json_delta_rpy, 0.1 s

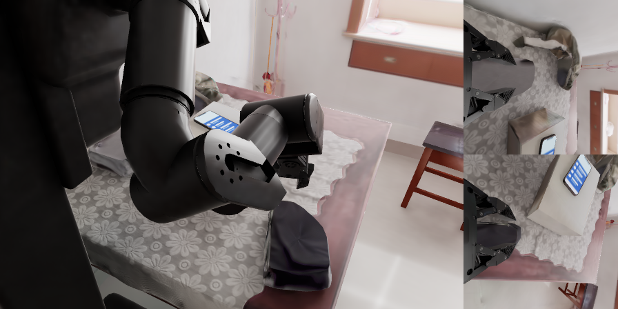R 225 -370 152, 50 15 -86, 30 -95 1, 53. L 284 220 157, 71 -8 -70, -10 -99 1, 52. Camera -463 -568 749, 72 37 -59, 46 -89 1

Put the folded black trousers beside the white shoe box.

{"right": {"position": {"x": -4.9, "y": -5.6, "z": -5.1}, "rotation": {"roll": -1.1, "pitch": 3.3, "yaw": 0.3}, "grip": 0.51}, "left": {"position": {"x": 1.8, "y": -0.9, "z": -6.4}, "rotation": {"roll": 0.5, "pitch": 1.8, "yaw": 0.1}}}
